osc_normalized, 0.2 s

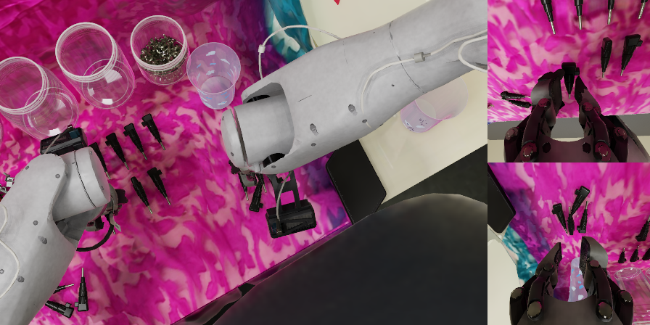R 342 -91 98, 0 0 -100, 24 97 0, 26. L 411 162 57, 1 1 -100, -15 -99 -1, 13. Camera 195 22 1050, 17 -10 -98, -49 -87 0

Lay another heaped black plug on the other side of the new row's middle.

[-0.003, 0.000, -0.002, 0.001, 0.002, -0.002, 0.55, 0.037, -0.091, -0.113, -0.005, 0.000, 0.189, 1.00]
